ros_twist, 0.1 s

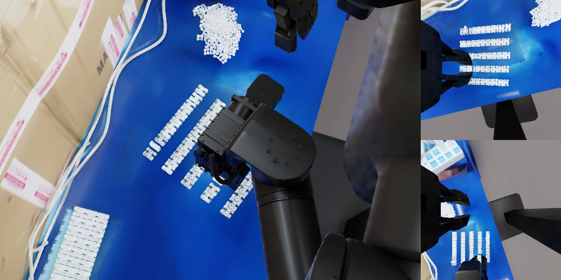R 127 -213 151, -17 5 -98, 32 95 0, 25. L 182 31 32, 1 2 -100, -95 32 0, 19. Camera 131 246 987, 9 -27 -96, -95 -32 0

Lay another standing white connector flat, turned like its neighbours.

right_twist: {linear: {x: 0.000, y: 0.000, z: 0.000}, angular: {x: 0.00, y: 0.00, z: 0.00}}
right_gripper: {position: 0.025}
left_twist: {linear: {x: -0.006, y: -0.011, z: 0.001}, angular: {x: 0.03, y: -0.06, z: -0.01}}
left_gripper: {position: 0.016}
